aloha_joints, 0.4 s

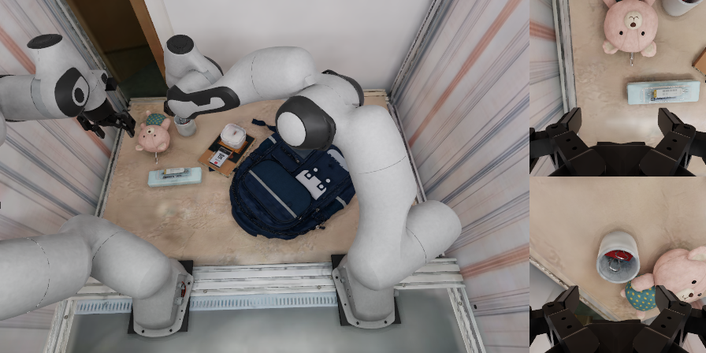R joints 28 49 23 -76 -21 141 136, 584 277 155, 22 28 -93, -80 60 -2, 85. L joints -28 -25 45 -146 21 126 -44, 400 433 235, 0 0 -100, 0 -100 0, 85. Camera -163 -24 951, 48 1 -88, -3 -100 -2
[-0.490, -0.438, 0.780, -2.548, 0.374, 2.193, -0.765, 1.00, 0.487, 0.855, 0.397, -1.319, -0.370, 2.470, 2.378, 0.99]

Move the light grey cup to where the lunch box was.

[-0.490, -0.438, 0.780, -2.548, 0.374, 2.193, -0.765, 1.00, 0.481, 0.841, 0.399, -1.340, -0.365, 2.486, 2.379, 1.00]
